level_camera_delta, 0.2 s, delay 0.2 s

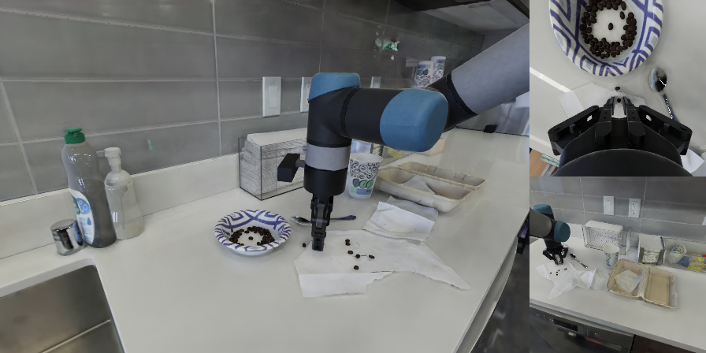R 110 300 437, 0 100 0, 27 0 96, 18. Camera 322, 0 36 93, 100 -1 0

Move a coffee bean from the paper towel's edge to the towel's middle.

R500500500500500500486
